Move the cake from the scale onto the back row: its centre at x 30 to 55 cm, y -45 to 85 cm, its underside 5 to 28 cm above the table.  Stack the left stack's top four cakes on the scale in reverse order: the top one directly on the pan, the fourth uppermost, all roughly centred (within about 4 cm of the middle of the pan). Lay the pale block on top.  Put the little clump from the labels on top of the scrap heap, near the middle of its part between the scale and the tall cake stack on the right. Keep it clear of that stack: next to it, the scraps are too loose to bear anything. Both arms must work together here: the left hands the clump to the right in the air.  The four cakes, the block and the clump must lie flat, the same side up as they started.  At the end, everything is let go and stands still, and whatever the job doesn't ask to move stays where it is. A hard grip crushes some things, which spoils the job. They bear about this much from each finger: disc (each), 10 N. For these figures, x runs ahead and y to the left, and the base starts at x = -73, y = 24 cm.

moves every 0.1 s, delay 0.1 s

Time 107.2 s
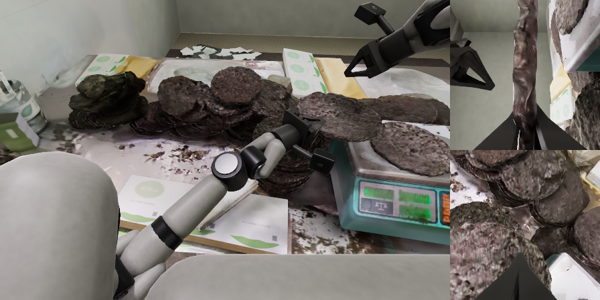C546 R573565377463577552581500558000e614536275 L558580350586501552500600498009e451597269

L523491503502501500500
L530495501501502500500
L539495498
L527492499
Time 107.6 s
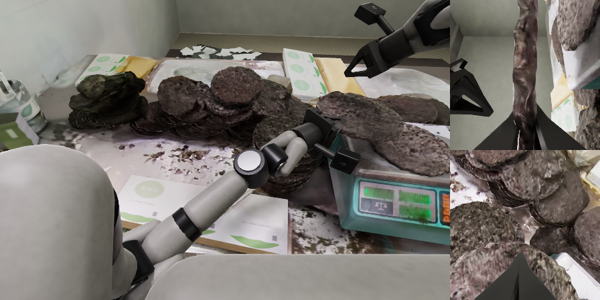C546 R573565377463577552581500558000e614536275 L570580350587501550500600499009e459596274

L526493501501501499500
L531496501501502500500
L539496498e527491516
L527492499501502499500
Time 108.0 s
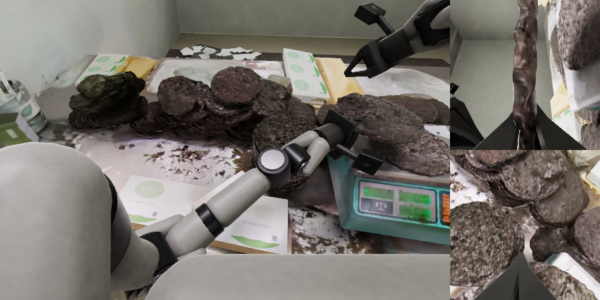C546 R573565377463577552581500558000e614536275 L582581349588502548499600498009e468596277

L526491500
L531494501501502499500
L538494499
L528490498502502498500
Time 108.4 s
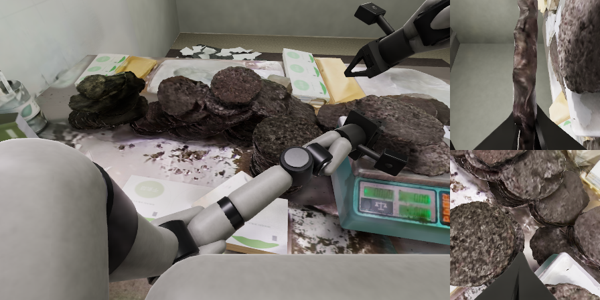C546 R573565377463577552581500558000e614536275 L594582349589503546498600497009e476593281

L527490498502502498500
L532494500
Re501494498 L539495497501503499500
Re501494498 L528489497501503498500e521485509
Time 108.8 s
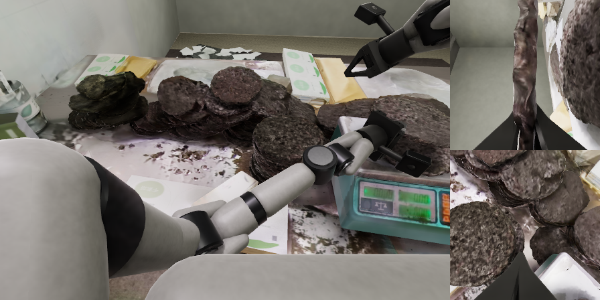C546 R573565377463577552582500558000e614536275 L606582349590504544497600497009e486590284

L517500500499502503500
R501497501 L515515499497501509500
L511529499494500514500
L506532499493500515500
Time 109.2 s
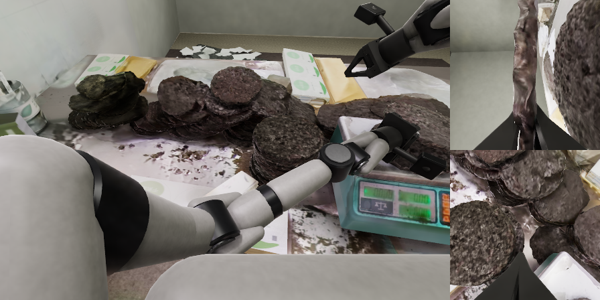C546 R573565377463577552582500558000e614535275 L613587348590512542489599495009e492586287

L504520502493500516518
L505509503492501517518
L508499503492501516531
L509497504492500516521
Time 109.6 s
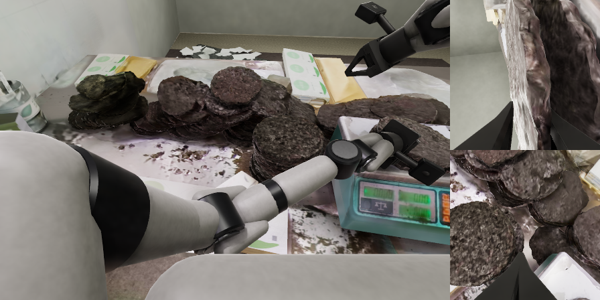C546 R574565377463577552582500558000e614535275 L615597348584538539465592484029e494583289

L493499498495499512516e496488509
L479495493497500506506e479501505
L469499487
L464505487
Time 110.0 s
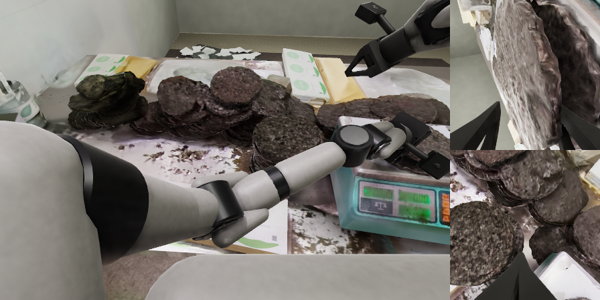C546 R574565377463577552582500558000e614535275 L611595347578552536453586479049e492580291

L474505489
L477497487
L476487482
L473481479
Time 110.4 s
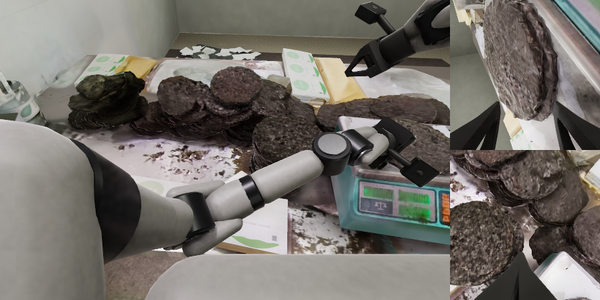C546 R574565377463577552582500558000e614535275 L601594342577553536452585478050e481584289

L481492487
L478498491500499498500
L470498490501498496500e467502493
L464497490502498496500e460501491
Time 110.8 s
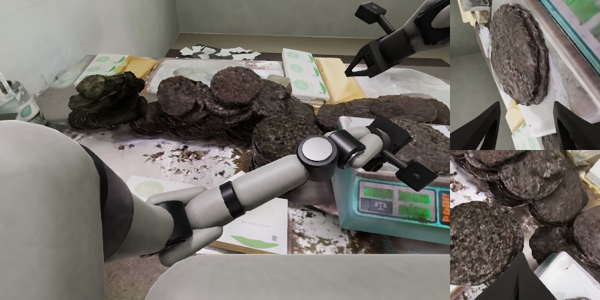C546 R574565377463577552582500558000e614535275 L592590336578551537454586478050e471587287

L463501493503499496496
L463500497503498494500
L461503497503498494500
L472502500502498496500
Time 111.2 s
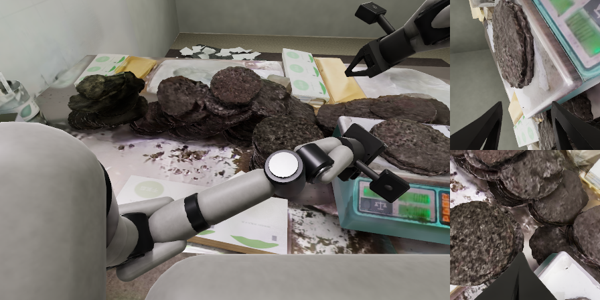C546 R574565377463577552582500558000e614535275 L578590332580545540460590480046e456588282

L472501500503498496500
L468497498504498494500
L461500499504498494500e461488483
L472503500503499496500e472487491
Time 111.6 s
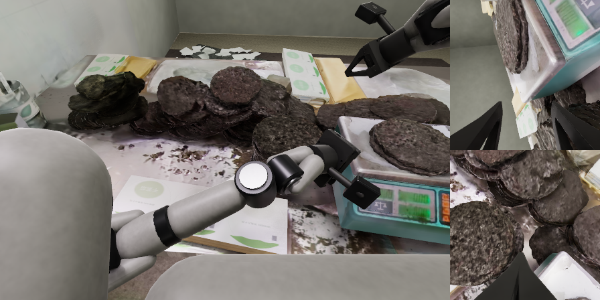C546 R574565377463577552582500558000e614535275 L566590331582537543467593482046e445587276

R497513504 L472501499503499496495
R494527507 L468496498503498494495
R493537509 L461498498503498494500
R494530506 L473503497502499497500e475481491
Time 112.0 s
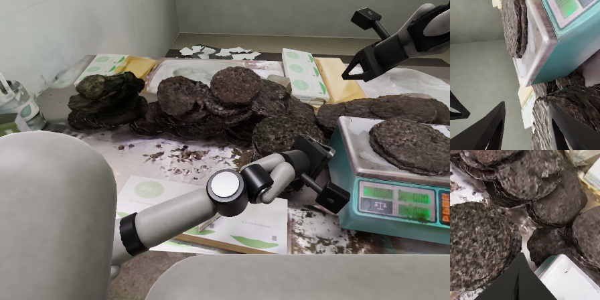C546 R573570379464577553582499558000e613537276 L554590330583530547473595486040e434583271

R495526507 L473502497502499496500e476477493
R494528509 L468499498503499494500
R492535509 L461503499504498495500
R493528504 L474502500503499497500
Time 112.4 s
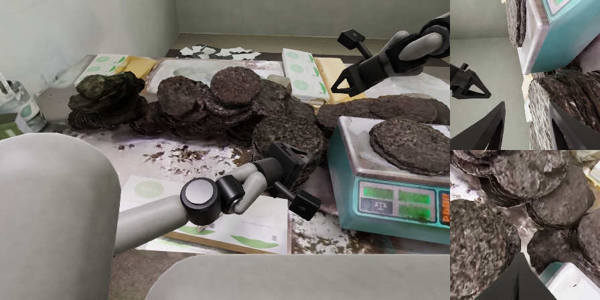C546 R571581382464577553582499558000e612543278 L542592329584523550480597489040e424575266

R497524502 L476504501502499496500e486477498
R499525503 L471503504503499493500e486474498
R499531503 L462510508504498495500
R498525499 L463513510503498496500
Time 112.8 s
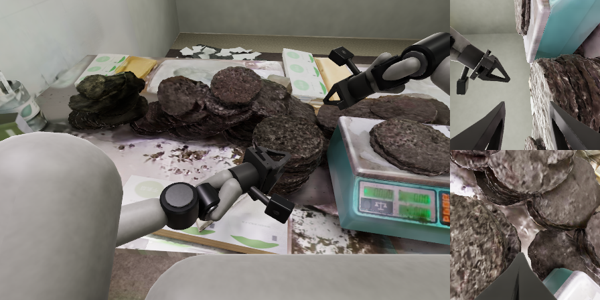C546 R570592384463576553582499558000e610548278 L531593330584515552487599493040e418568263

R498509499 L466513513503497495500
R499498501 L469514513503497495500
R499496502 L479509508502499496500
R499497502 L483506507502499497500
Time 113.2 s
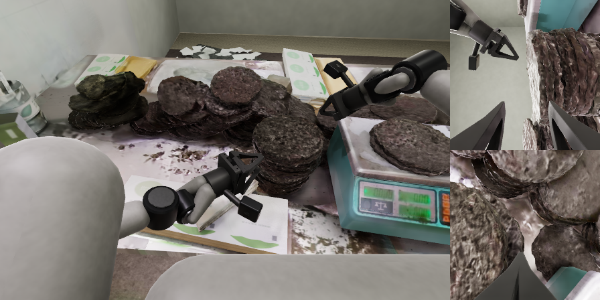C546 R570598383463578551582501558000e610551278 L519599334583508555493600496040e415565261

R499497502 L484504508502499497500
R499497501 L483506509502499497500e500510491
R500497501 L486504506501499497500e500513488
L490504502
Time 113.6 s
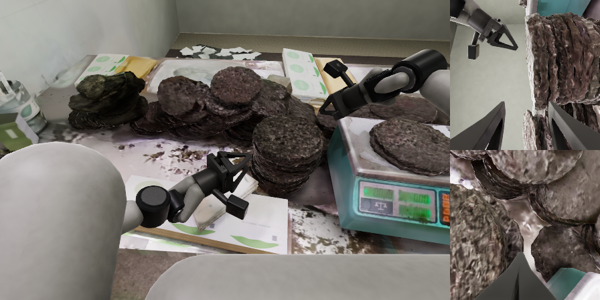C546 R570598383463577552582500558000e610551278 L512601338582504557496600499040e415567260

L494504499500501498500
L494501502
L493500504502500498500e502512490
L495498503e503515487
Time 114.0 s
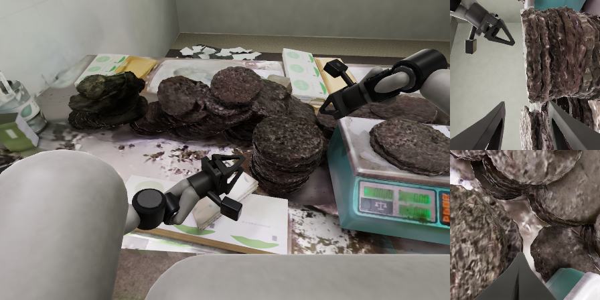C546 R570597383463577552582500558000e610551278 L510604339582503557498600499040e415569258

L497501500
L501502497
L498499501501500499500
L498497502e503510491
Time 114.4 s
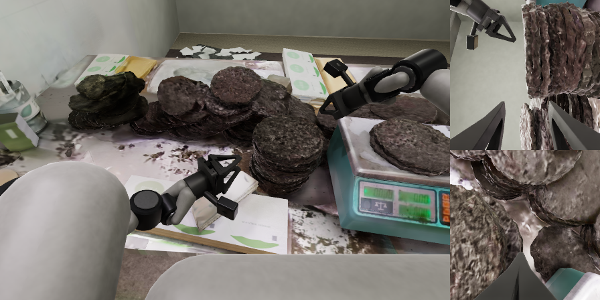C546 R570597383463577552582500558000e610551278 L508604339582501557500600499040e416573255

L498497502e503509492
L502499498
L504498496
L503498497
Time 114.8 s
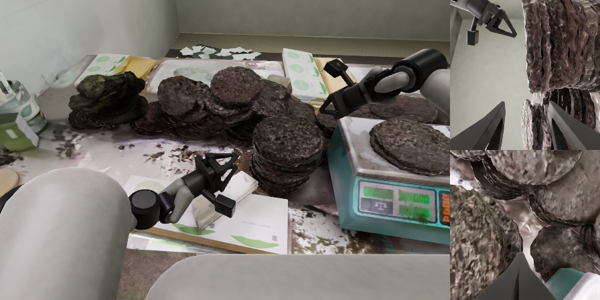C546 R570597383463577552582500558000e610551278 L506604341581500559500600500040e416575253

L503498497
L502498498
L501497499
L501498500
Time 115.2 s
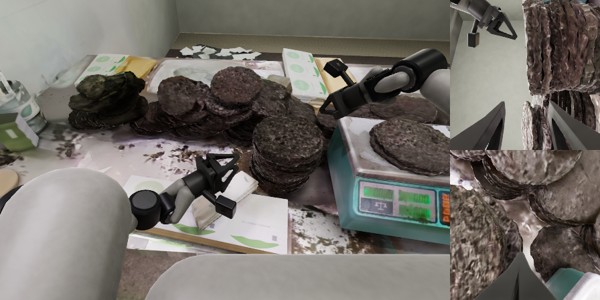C546 R570597383463577552582500558000e610551278 L507604340581500558500600500040e416575253

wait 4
R500514501
R500529502
R500527501
R497520495
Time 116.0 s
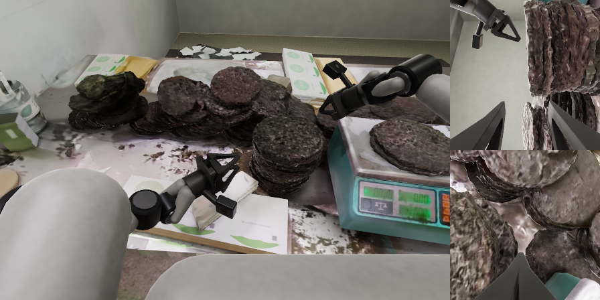C546 R570601385464576554582498557000e609553279 L507604340582499558500600500040e416575253

R496506497
R486501491
R476502484
R470502479
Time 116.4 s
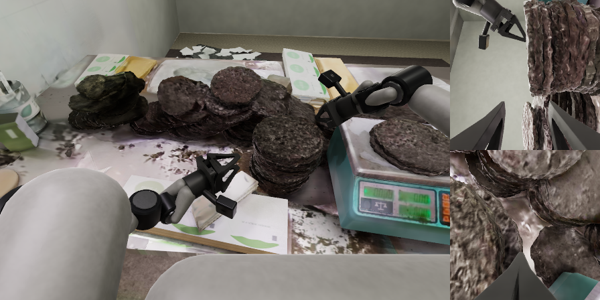C546 R566604383463576553582499558000e608556278 L507604340582500558500600500040e416575253

R475506478
R475505478
R476505479
R485505486
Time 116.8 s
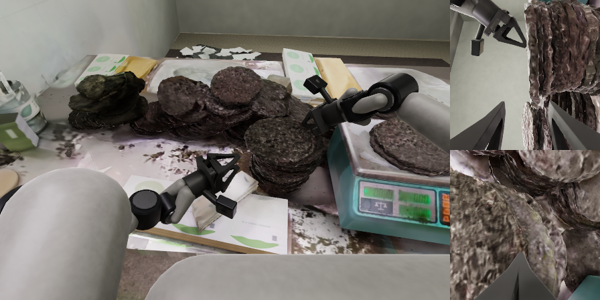C546 R556605376463576554582499558000e608559276 L507604340582500558500600500040e416575253

R492504491
R495503494
R499483497
R504464501
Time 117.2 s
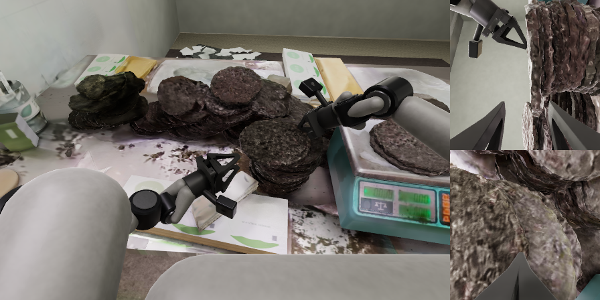C546 R553605373463577553582499558000e608560276 L507604340582500558500600500040e416575253

R504468503
R502484502
R500503496
R501507495
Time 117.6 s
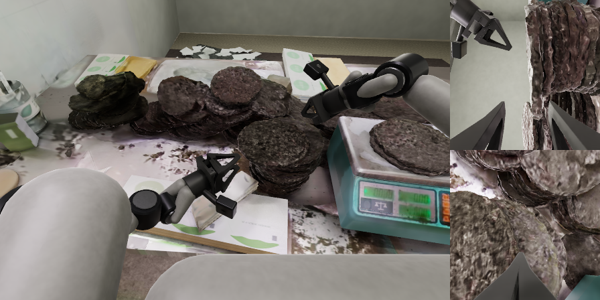C546 R553594375463575554582499558000e609557277 L507604340582500558500600500040e416575253

R501504496
R501503496
R500502497
hold
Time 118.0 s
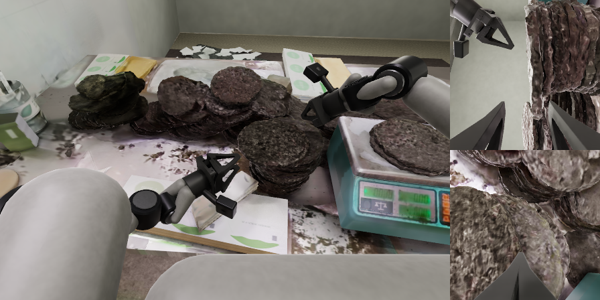C546 R553596374463576553582500558000e609557277 L507604340582500558500600500040e417575253

hold
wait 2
R508486501 L508503509500500500495
R515473503 L517506518500500500495
R518468505 L519506520500500500495
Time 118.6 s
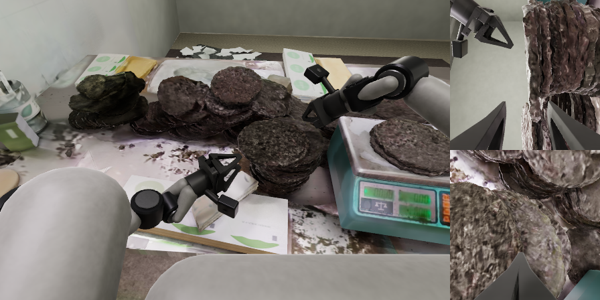C546 R555595373463577552582500558000e610556277 L509606342582500558500600500037e419578253

R518464507 L517500516501500499495e522526501
R518467504 L515498513501500499495e521524497
R519470504 L512499511
R518467505 L513501509
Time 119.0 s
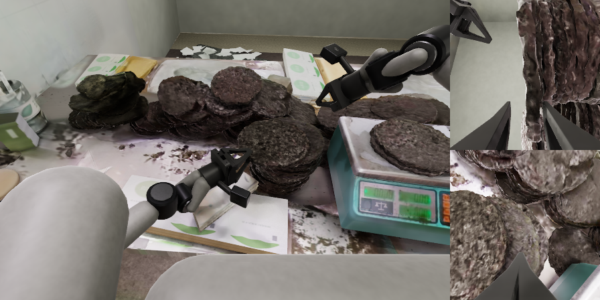C546 R562583375463577552582500558000e612548276 L516606348582499557501600501030e427587255

R517468504 L512500510
R517468505 L513499509e516513501
R511478504 L507497506e513512497
R509483503 L501498504
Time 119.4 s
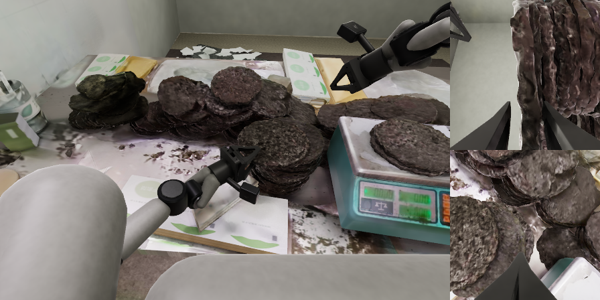C546 R567572376463577552582500558000e613541276 L522606351582499557501600501030e431591257

R509484502
R512484503 L498499501
R509483504 L498499502e505505494
R507486503 L498499502e507507493
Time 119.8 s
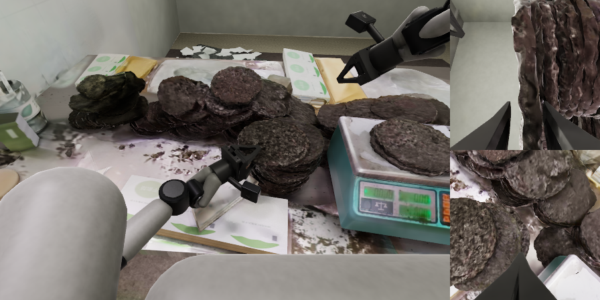C546 R570568376463577552581500558000e613538275 L522607351582499557501600501030e433593256

R506489502
R506490502 L501498499
R506490502 L500497500
R505490502 L499498500
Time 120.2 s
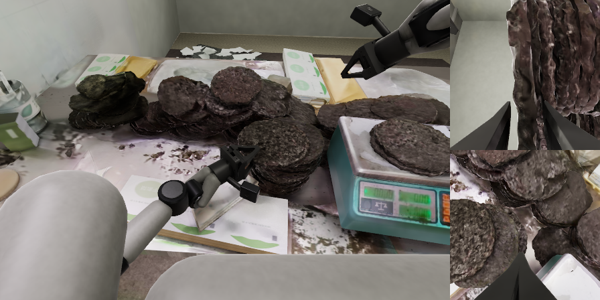C546 R571565377463577552581500558000e613536275 L521607351582499558501600500030e435595255

R505491502 Le507506493
R505491502 Le508507492
R504493502
R503494502 L501499499500500500495
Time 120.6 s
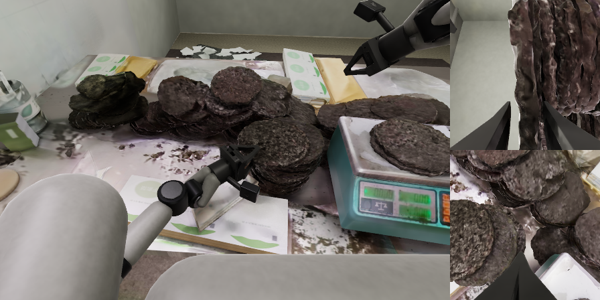C546 R573564377463577552581500558000e614535275 L521607351582499558501600500030e436596253

R503496501 L500498500500500501495
R502496501 L499498501500500501495
R502496501 L499500500500500500495
R501496501 L499500501500500500495
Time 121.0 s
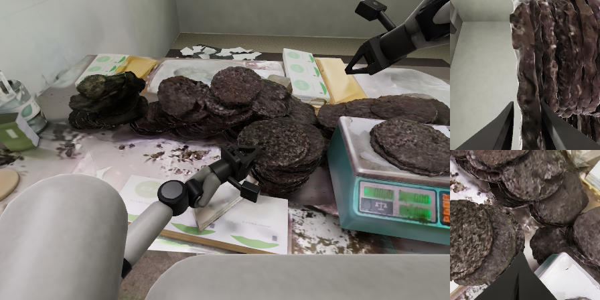C546 R573563377463577552581500558000e614534275 L521607351582499557500600500023e436596253

R501496501 L500499500500500500495
R500497501 L499498501500500500495
L499500501500499500495
L500500500500500500495
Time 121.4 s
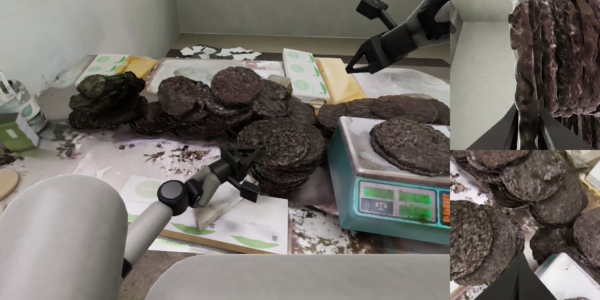C546 R573563377463577552582500558000e614534275 L521606351582499557500600501014e437596253

L500499500500500500495
L500498500
hold
hold
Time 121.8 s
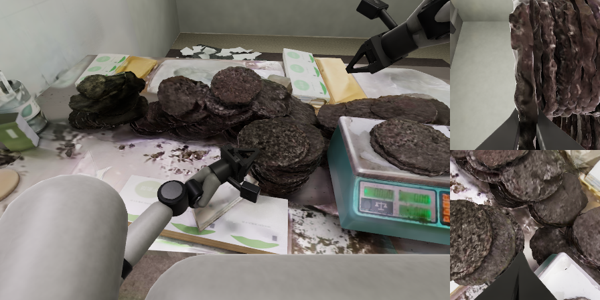C546 R573563377463577552582500558000e614534275 L521607351582499558500600501008e436596253

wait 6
L500484500
L500469500
L499459501
L498474502
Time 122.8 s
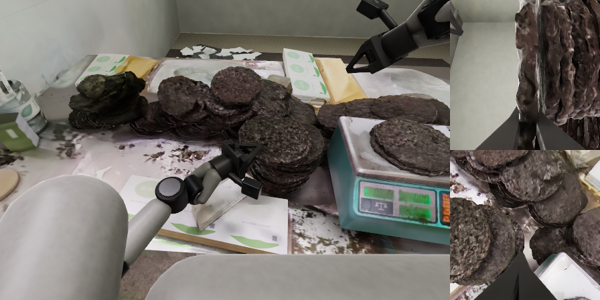C546 R573563377463577552582500558000e614534275 L522600351582500557500600500008e435596253

L503475501
L507470500
L508464499
L518473500500501500500e499493513
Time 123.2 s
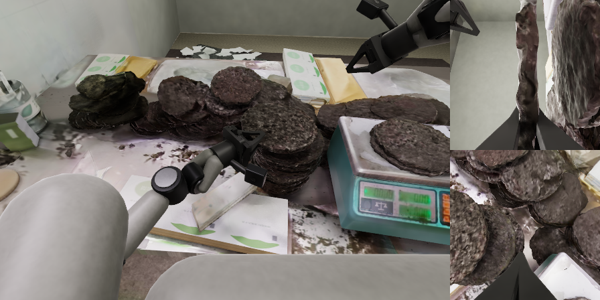C546 R573563377463577552582500558000e614534275 L523589351582500558500600500008e434594254

L528482500e506496517
L535483497500503500500
L533483500501502500500
L535484500501502500500
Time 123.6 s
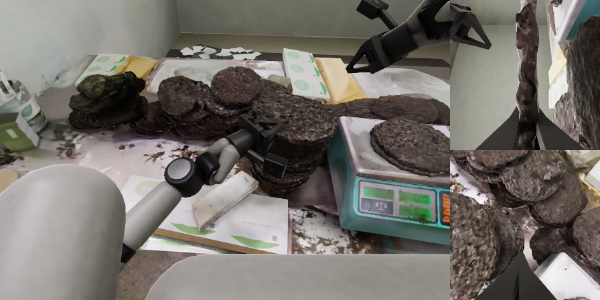C546 R574563377463577552582500558000e614534275 L533582350583500556500600500008e436594259

L538489499500502500500
L526491500
L526491501500501499500e513498515
L531493501500501500500e516497518
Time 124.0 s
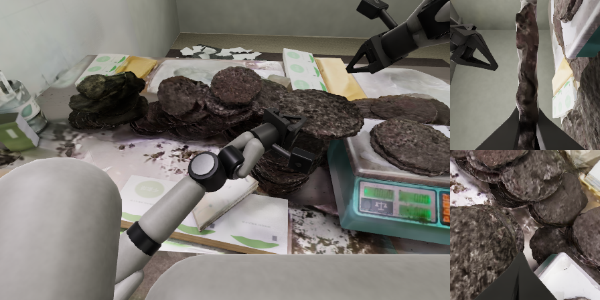C546 R573563377463577552582500558000e614534275 L546578350584500554501600500008e444596264

L539490498500503500500
L525489500
L526493501501501500500
L533497500500502501500
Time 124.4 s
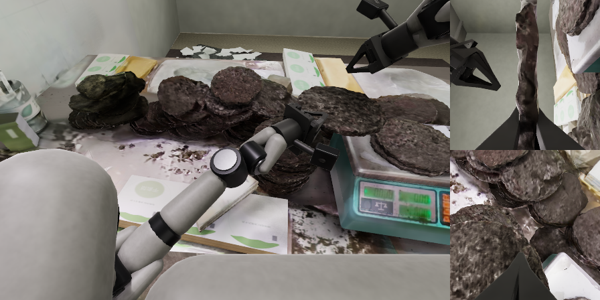C546 R573563377463577552582500558000e614534275 L557576350585499552501600500008e451596270

L541496497
L527492499
L526495499501501500500
L532499500500502500500
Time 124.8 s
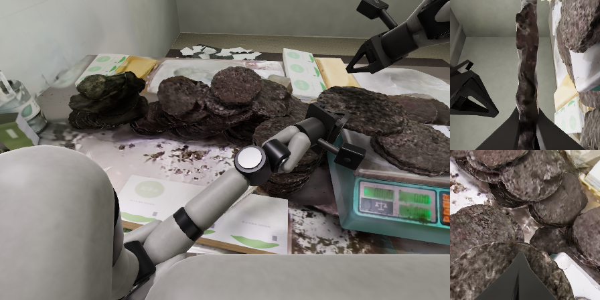C546 R573563377463577552582500558000e614534275 L569576350587500550500600500008e459596274

L541498497e526492517
L528493498e517492513
L527492499502502500500
L532496500
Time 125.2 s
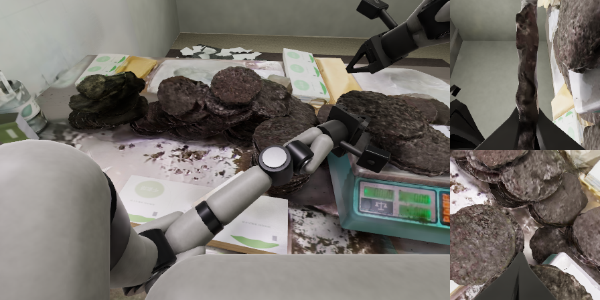C546 R573563377463577552582500558000e613534275 L581577349588502548499600498008e467595278

L540497497501503500500
Re501494498 L529493495501503498500
Re501494498 L527493498
L533496498501502500500
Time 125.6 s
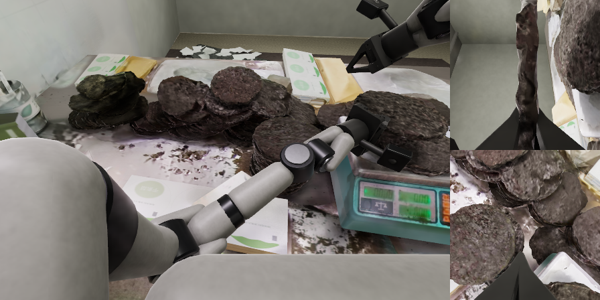C546 R573563377463577552582500558000e613534275 L593578350589502546499600498008e477593282

R500498500 L541497495500503500500
L529491497
L528495496501502500500e520485510
L532503497500502502500e524482511
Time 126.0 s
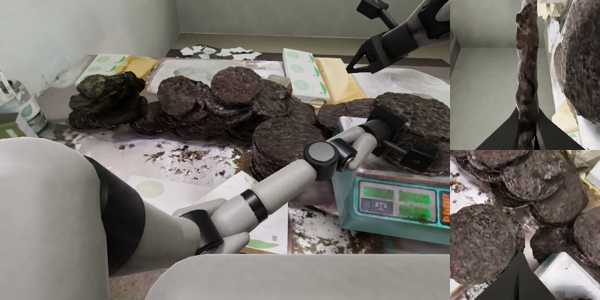C546 R573562377463577552581500558000e614533275 L605579349590503544498600498008e486589284

L529503497500502502500
L517509497497501506500
L507522498495501512500
L504530499492501517508
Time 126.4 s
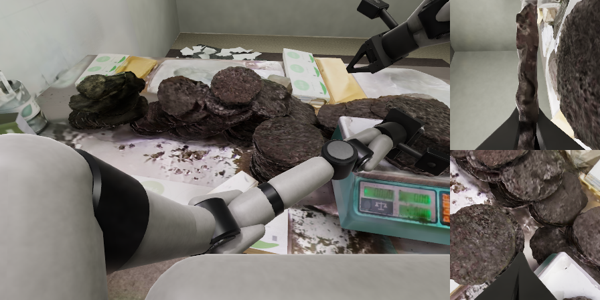C546 R574562377463577552582500558000e614533275 L613583349590510542491599495008e492585287

L504527500492500518508
L507513500492500518526
L509504500492501518522
L505499498493501515527
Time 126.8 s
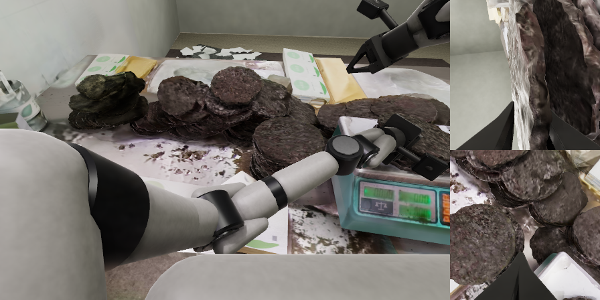C546 R574563377463577552582500558000e614533275 L614594349584538539466592484029e494582289

L499499498494500513516
L484500492496500508509
L472497486e469509501
L475501488e471508500
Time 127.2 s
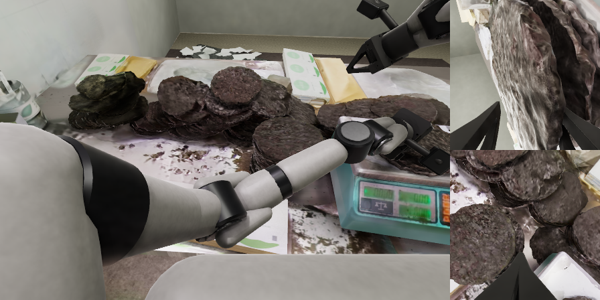C546 R574563377463577552582500558000e614533275 L612592347578552536453586478049e493580291

L474505487
L472496484
L475492481
L473496482500500500500
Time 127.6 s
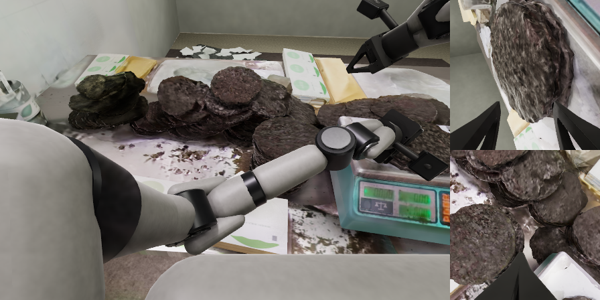C546 R574563377463577552582500558000e614533275 L602590342578551536453586479049e481583290

L470494482
L468492480500499500500
L480497488
L477503492500499498500e474500495
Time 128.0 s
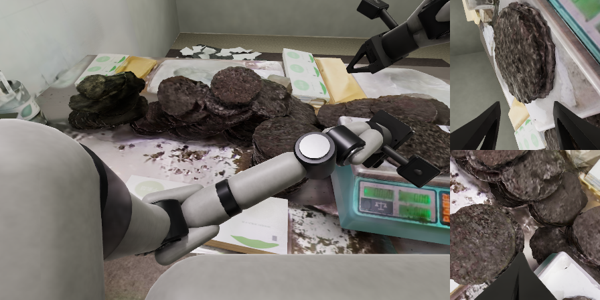C546 R574563377463577552582500558000e614533275 L591585336578550537455587479049e470586287

L469504494501499496500e466501491
L461504493502498495500
L476503496501499497500
L476504496501499497495
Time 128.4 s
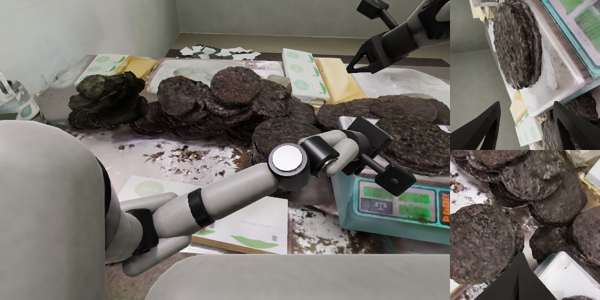C546 R574563377463577552582500558000e614533275 L580587333580546539459589480049e458587284

L470500498503498495495
L461503496503498494500
L472506497501499497500
R498513504 L473504497502499497500e471490489
